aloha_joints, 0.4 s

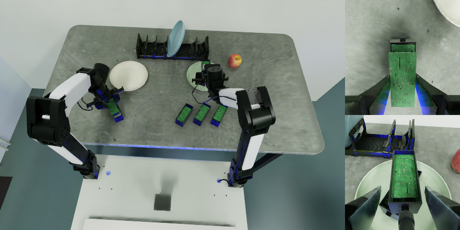R joints 18 108 56 23 10 6, 496 -183 83, 85 9 -51, 10 -100 -1, 63. L joints -6 89 61 -54 4 -36, 290 258 75, 9 -9 -99, 49 -86 13, 35. Camera -187 -29 920, 47 1 -89, 5 -100 2
[-0.108, 1.561, 1.069, -0.941, 0.069, -0.631, 0.39, 0.309, 1.889, 0.972, 0.408, 0.167, 0.105, 0.72]

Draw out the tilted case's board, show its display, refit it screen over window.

[-0.197, 1.668, 1.147, -1.016, -0.073, -0.720, 0.00, 0.303, 1.902, 0.974, 0.413, 0.159, 0.098, 0.73]
